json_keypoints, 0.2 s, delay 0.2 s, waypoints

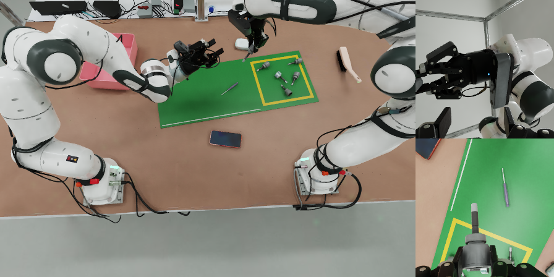R 459 -205 314, -14 -11 -98, 86 47 -17, 33. L 423 -46 366, 14 -83 54, -9 54 84, 64. Camera -174 26 1018, 31 -2 -95, -4 -100 1
{"right": {"points": [475.5, -191.5, 431.9, 436.3, -217.7, 318.4, 482.4, -192.5, 309.1]}, "left": {"points": [407.1, 53.4, 300.5, 419.7, -23.4, 401.0, 427.2, -68.6, 330.2]}}

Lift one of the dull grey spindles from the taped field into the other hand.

{"right": {"points": [448.3, -163.5, 533.7, 436.5, -161.3, 413.9, 456.1, -157.6, 413.7]}, "left": {"points": [407.3, 54.3, 301.3, 419.7, -23.0, 401.4, 427.1, -67.7, 330.9]}}
